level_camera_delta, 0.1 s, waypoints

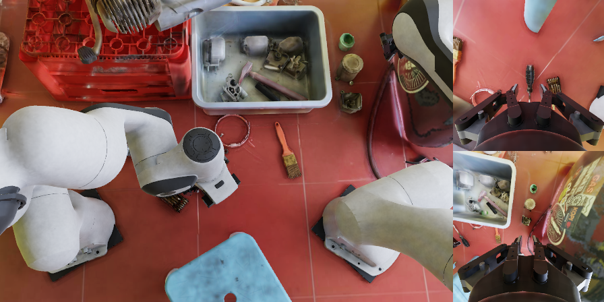R 401 862 482, -1 100 0, 98 1 22, 24. L -29 1100 237, 0 100 1, -79 0 -62, 50. Camera 1185, 2 96 28, 100 -2 0

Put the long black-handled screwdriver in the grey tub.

R500500500500500500501 L499503498500499500501
